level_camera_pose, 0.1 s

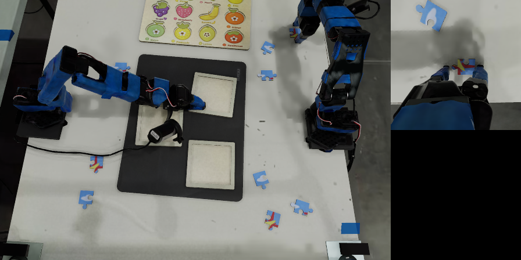R 292 662 513, -1 100 1, 3 -1 100, 46. L 29 652 300, 87 48 2, -48 88 -1, 2. Camera 681, 2 94 33, 100 -2 0
R573665378499600501503499600046 L507663325587548502452588499002

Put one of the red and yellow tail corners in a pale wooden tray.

R572666378499600502503498600045 L505667325587548502452588499001
